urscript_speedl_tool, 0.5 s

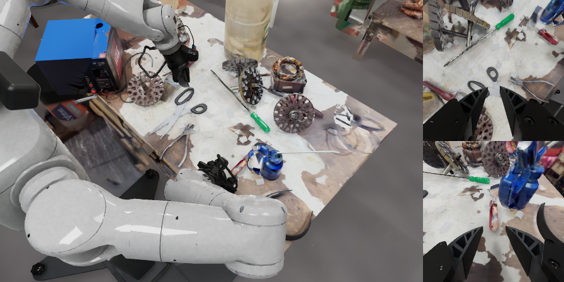R 50 885 427, 50 67 55, 74 -1 -67, 46. L -93 780 741, 26 97 -1, -7 1 -100, 34. Camera 942, -1 85 53, 100 1 0

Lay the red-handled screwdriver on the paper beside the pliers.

speedl(in_tool([-0.003, 0.002, 0.067, 0.00, 0.00, 0.00]), a=5) # right
rq_move(125) # right
speedl(in_tool([0.001, 0.000, 0.000, 0.00, 0.00, 0.00]), a=5) # left
rq_move(157) # left
